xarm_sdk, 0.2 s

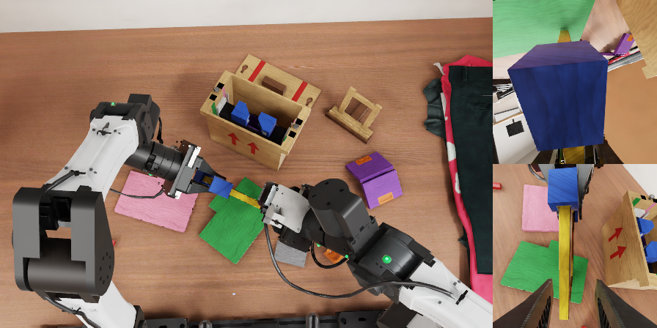R 218 -21 184, 50 61 -61, 86 -45 25, 35. L 270 76 152, -23 -83 -50, 84 -43 33, 24. Camera 24 31 896, 36 -1 -93, -4 -100 0
right.set_servo_cartesian([217.9, -21.2, 183.7, 158.0, -48.8, 79.0])
right.set_gripper_position(324)
left.set_servo_cartesian([269.6, 76.5, 151.9, 146.8, 53.3, 35.1])
left.set_gripper_position(228)

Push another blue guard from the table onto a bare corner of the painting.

right.set_servo_cartesian([212.3, -23.3, 174.5, 156.5, -50.7, 78.7])
right.set_gripper_position(316)
left.set_gripper_position(0)
